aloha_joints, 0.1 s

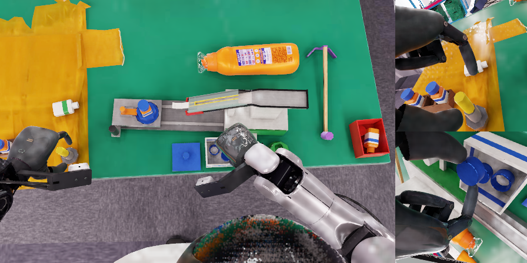R joints -19 -13 50 -99 65 47 14, 313 -72 54, 7 -1 -100, 80 59 5, 27, tips 26 125 113, 34 127 152, 23 95 76, -2 102 77, -25 106 74. L joints 12 50 -5 -116 -34 -29 5, 308 335 133, 6 -16 -99, -98 16 -9, 46, tips 48 -119 121, 49 -138 149, 20 -97 66, 0 -104 68, -17 -108 66. Camera 145 9 985, 24 0 -97, -1 -100 0
[0.210, 0.865, -0.082, -2.031, -0.601, -0.502, 0.092, 0.46, 0.048, -0.119, 0.121, 0.049, -0.138, 0.149, 0.020, -0.097, 0.066, 0.000, -0.104, 0.068, -0.017, -0.108, 0.066, -0.326, -0.231, 0.871, -1.721, 1.128, 0.814, 0.241, 0.27, 0.026, 0.125, 0.113, 0.034, 0.127, 0.152, 0.023, 0.095, 0.076, -0.002, 0.102, 0.077, -0.025, 0.106, 0.074]

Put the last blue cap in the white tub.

[0.210, 0.865, -0.082, -2.031, -0.601, -0.502, 0.092, 0.50, 0.048, -0.119, 0.121, 0.048, -0.137, 0.149, 0.020, -0.097, 0.066, 0.000, -0.104, 0.068, -0.016, -0.108, 0.066, -0.323, -0.232, 0.871, -1.723, 1.128, 0.814, 0.242, 0.39, 0.026, 0.124, 0.115, 0.034, 0.126, 0.152, 0.023, 0.095, 0.076, -0.002, 0.102, 0.077, -0.025, 0.106, 0.074]
